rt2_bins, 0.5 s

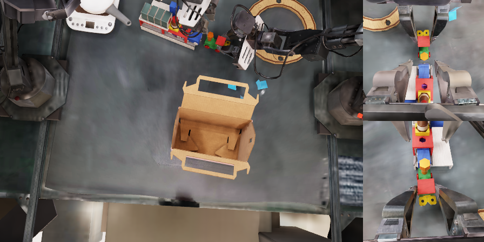R 159 -84 70, 27 74 -62, 94 -35 0, 27. L 175 -34 138, -7 -26 -96, -94 34 -2, 37. Camera -259 20 928, 20 0 -98, 6 -100 1

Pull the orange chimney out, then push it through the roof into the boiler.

0 129 125 125 124 130 128 255 127 124 117 130 128 127 120
